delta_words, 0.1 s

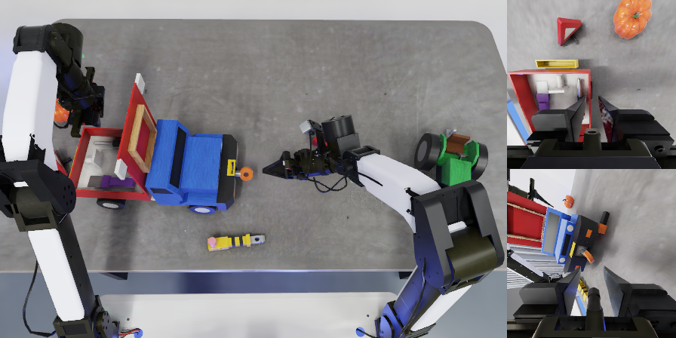R 45 752 328, -86 51 6, 50 81 30, 40. L -348 698 432, 0 100 3, 4 -3 100, 24. Camera 835, 1 91 41, 100 -1 0

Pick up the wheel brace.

R left 1 up 2 near 1 tipaway 0 close 1 L right 10 up 5 near 20 tipaway 2 open 1
